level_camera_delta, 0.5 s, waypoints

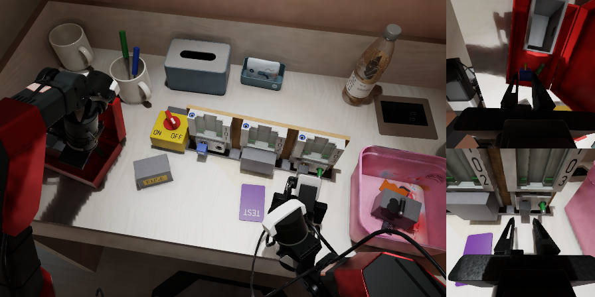R 166 653 291, 22 37 90, 97 0 -24, 33. L -306 632 352, -33 94 8, 24 0 97, 21. Camera 692, 0 86 51, 100 0 0

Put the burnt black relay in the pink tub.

R507494525501501501497 L616465473501560500479
